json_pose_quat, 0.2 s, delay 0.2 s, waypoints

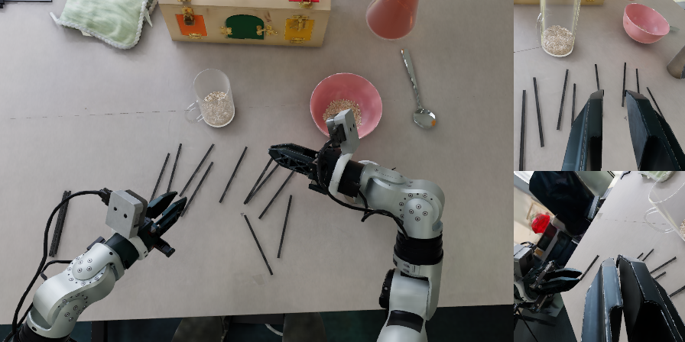R 345 -16 203, 36 92 -19, 53 -36 -77, 2. L 276 139 151, 73 -55 -40, -47 -83 29, 16. Camera 158 2 860, 23 2 -97, 4 -100 -1
{"right": {"position": [0.345, -0.016, 0.203], "rotation": [0.553, -0.761, -0.115, -0.318], "gripper": 0.002}, "left": {"position": [0.276, 0.139, 0.151], "rotation": [0.255, 0.826, -0.138, 0.483], "gripper": 0.016}}

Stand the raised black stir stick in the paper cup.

{"right": {"position": [0.350, -0.084, 0.212], "rotation": [0.479, -0.771, -0.146, -0.394], "gripper": 0.000}, "left": {"position": [0.288, 0.177, 0.112], "rotation": [0.196, 0.856, -0.129, 0.461], "gripper": 0.017}}
